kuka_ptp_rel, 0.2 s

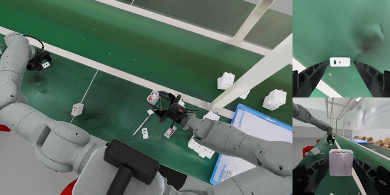R joints -167 51 120 -116 71 -45 -3, 324 58 169, 17 98 -13, 99 -16 3, 55. L joints 80 -10 -64 -47 50 -56 -35, 259 722 12, 7 13 -99, -87 49 0, 68. Camera 79 -28 1014, 26 14 -95, 46 -89 0

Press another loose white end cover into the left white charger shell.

R: GRIP(15.1)
L: PTP_REL {A1 0.03, A2 0.08, A3 0.03, A4 -0.02, A5 -0.10, A6 -0.02, A7 -0.02}
L: GRIP(65.7)
